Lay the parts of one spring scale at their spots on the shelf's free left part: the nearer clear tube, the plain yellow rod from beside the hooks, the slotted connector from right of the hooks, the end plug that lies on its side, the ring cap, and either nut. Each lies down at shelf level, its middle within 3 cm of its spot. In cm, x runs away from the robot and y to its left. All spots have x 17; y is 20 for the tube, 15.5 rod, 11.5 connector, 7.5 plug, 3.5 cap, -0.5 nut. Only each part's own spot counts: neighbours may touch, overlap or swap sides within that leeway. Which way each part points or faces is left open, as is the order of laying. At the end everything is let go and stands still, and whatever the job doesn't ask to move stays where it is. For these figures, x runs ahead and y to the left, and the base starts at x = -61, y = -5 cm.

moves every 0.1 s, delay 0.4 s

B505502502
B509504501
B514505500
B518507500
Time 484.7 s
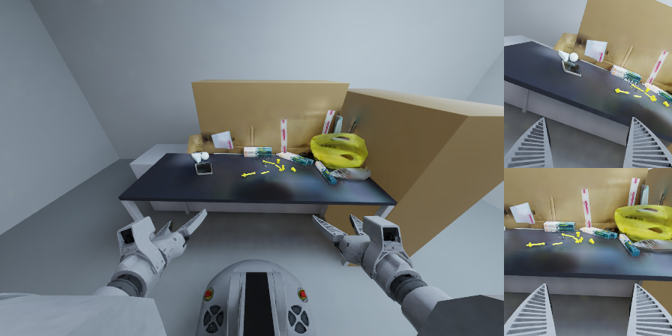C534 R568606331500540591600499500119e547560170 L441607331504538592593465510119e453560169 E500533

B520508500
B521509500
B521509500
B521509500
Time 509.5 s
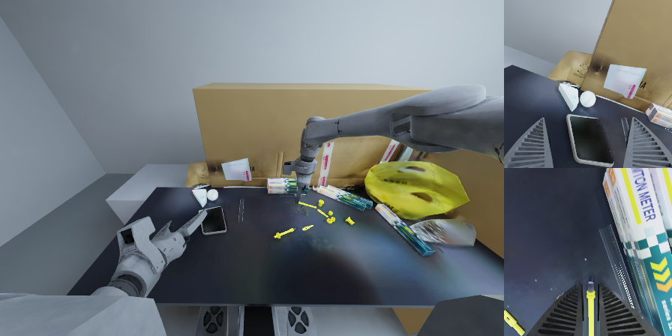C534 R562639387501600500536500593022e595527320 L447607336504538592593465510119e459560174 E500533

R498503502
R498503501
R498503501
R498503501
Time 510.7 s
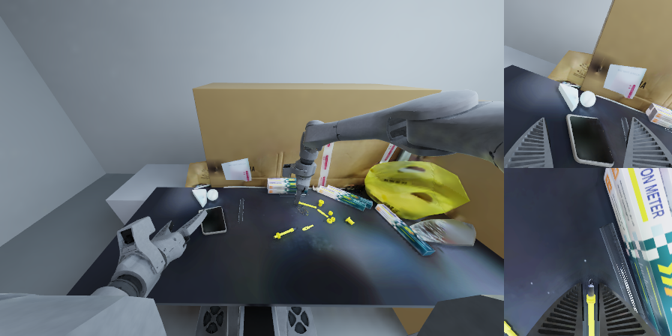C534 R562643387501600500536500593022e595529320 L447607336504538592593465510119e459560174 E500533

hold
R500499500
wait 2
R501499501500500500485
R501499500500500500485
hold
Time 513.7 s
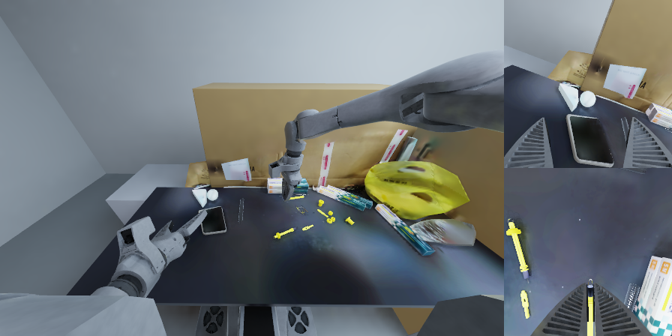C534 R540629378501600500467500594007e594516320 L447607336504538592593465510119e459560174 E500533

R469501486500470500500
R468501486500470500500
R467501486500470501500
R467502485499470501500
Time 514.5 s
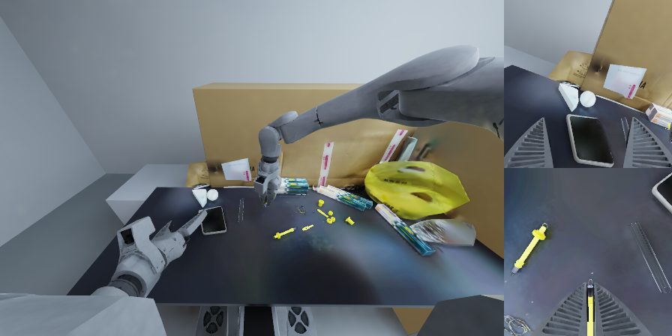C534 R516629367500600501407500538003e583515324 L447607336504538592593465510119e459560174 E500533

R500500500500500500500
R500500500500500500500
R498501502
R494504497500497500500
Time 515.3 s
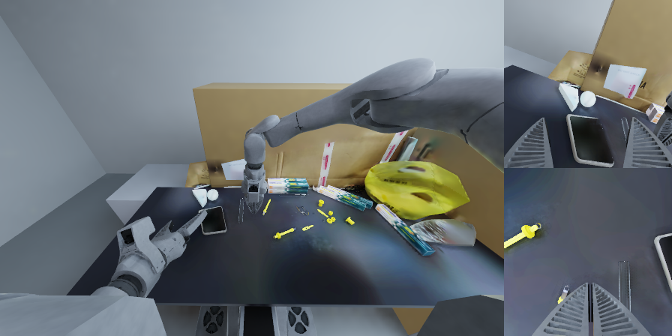C534 R505633363500600501400500506003e574518326 L447607336504538592593465510119e459560174 E500533

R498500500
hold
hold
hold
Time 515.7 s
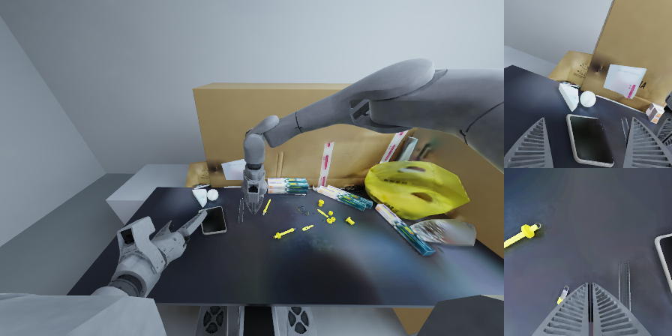C534 R505633363500600501400500506003e574518326 L447607336504538592593465510119e459560174 E500533

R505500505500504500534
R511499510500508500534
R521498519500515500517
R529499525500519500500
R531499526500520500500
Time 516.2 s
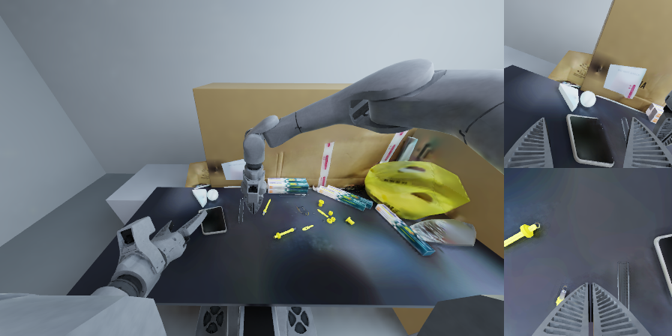C534 R505633363500600502400500506020e575518326 L447607336504538592593465510119e459560174 E500533

R530499523499519500500
R524500518499514500500
R518501513500511500500e503495499
R510501506500506499500e500493500
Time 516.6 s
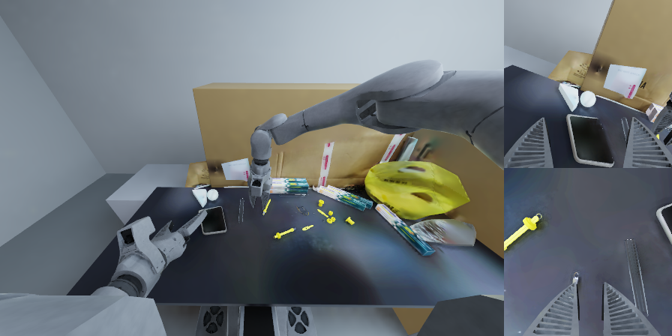C534 R513632372499600502404499528036e579519325 L447607336504538592593465510119e459560174 E500533

R503496505
R501498501
hold
hold
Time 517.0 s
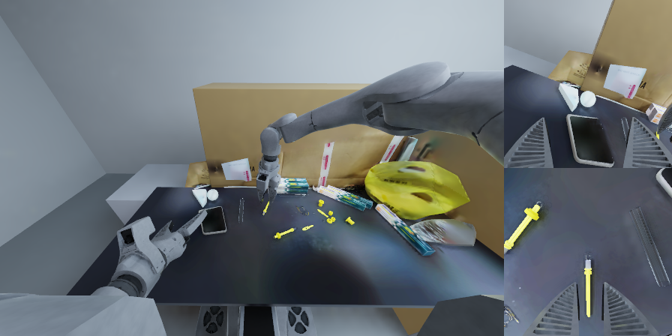C534 R520632377500600501409499542036e581519325 L447607336504538592593465510119e459560174 E500533

hold
hold
hold
hold
hold
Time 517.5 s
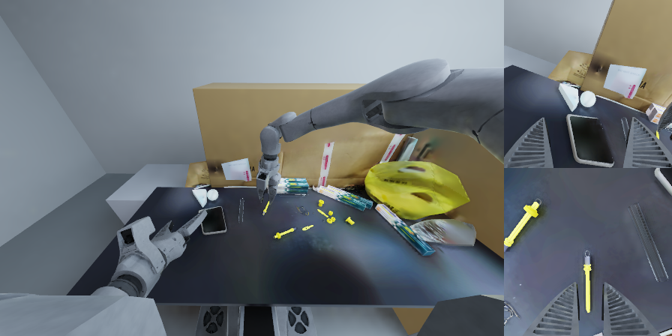C534 R520632377500600502409499542036e581518325 L447607336504538592593465510119e459560174 E500533

hold
R499500495499500500506
R497499489499499500506
R497499488500498500500
R497499489500498501500
R498499495
Re499494500
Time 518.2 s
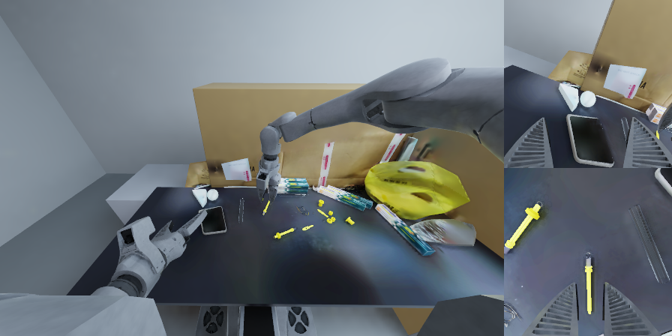C534 R520632375500600501409500542040e581517325 L447607336504538592593465510119e459560174 E500533

Re498495500
R497498502
R497499500
R498499499
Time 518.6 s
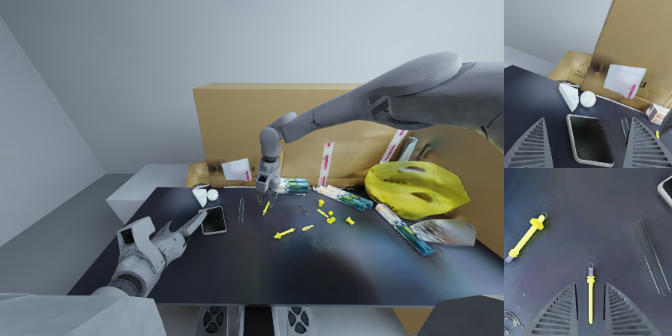C534 R520632372500600500409500541040e582515324 L447607336504538592593465510119e459560174 E500533

R498499500
hold
hold
hold
hold
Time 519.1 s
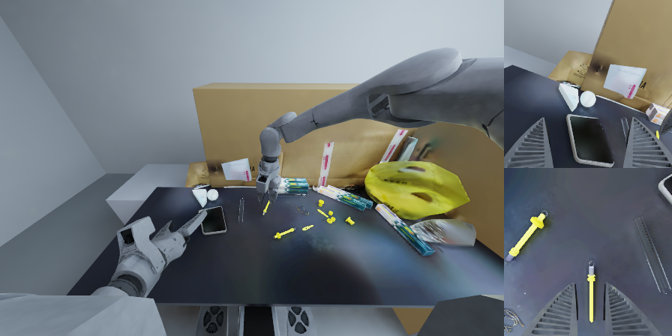C534 R520631372500600501409500540040e582515324 L447607336504538592593465510119e459560174 E500533

R499506500501500500491
R498512500501500500491
R502518500
R504521500
R504520501
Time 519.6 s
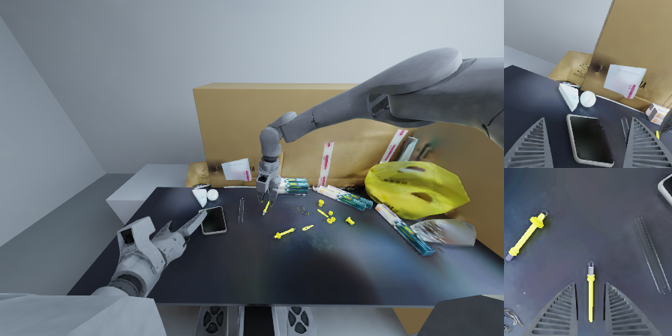C534 R519631372499600501409498540036e582515324 L447607336504538592593465510119e459560174 E500533

R504519501
R505515501
R505511500
R505508501
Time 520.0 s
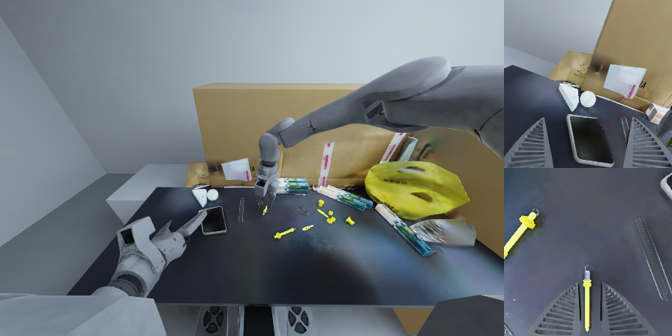C534 R518638372499600501408498540031e581518325 L447607336504538592593465510119e459560174 E500533

R504506501
R504504501500500499478
R505504501500500499478
R504503500500500499493
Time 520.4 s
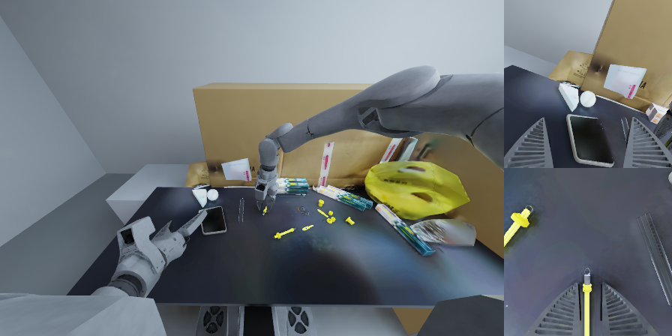C534 R518641372499600501408498540031e580520325 L447607336504538592593465510119e459560174 E500533

R504503500
R504503500
R504503500
R504497499
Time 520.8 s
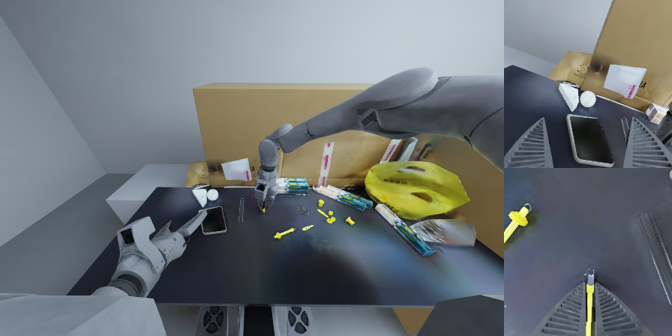C534 R518641373499600501409498540010e580520325 L447607336504538592593465510119e459560174 E500533

R504492499
R503480501
R502471501
R500479502
R500492501
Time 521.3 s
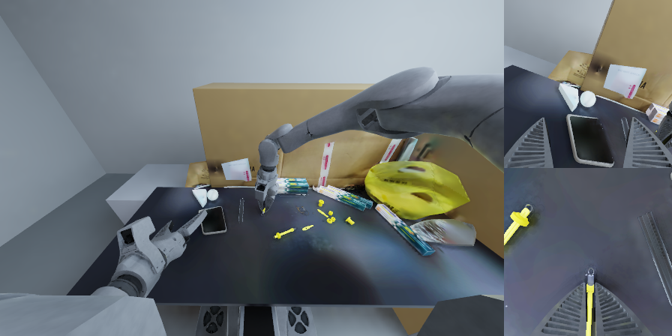C534 R519640372499600501408499540010e580519325 L447607336504538592593465510119e459560174 E500533

hold
hold
hold
hold
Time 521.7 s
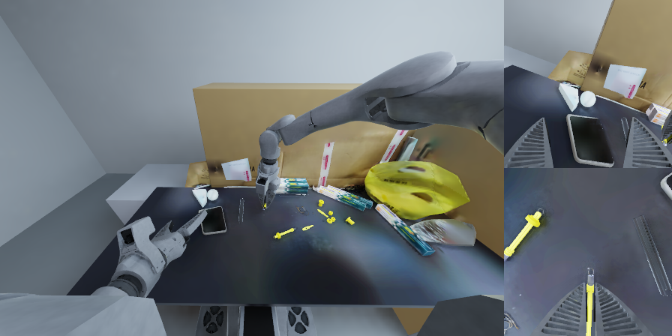C534 R519634373500600501408499540010e581515325 L447607336504538592593465510119e459560174 E500533

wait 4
R491498497500493500500
R481496493500486500500
R474497491500478499500
R471499489500474499500
R470507487500479499500
R470513487500485500500
R481521491500492500500
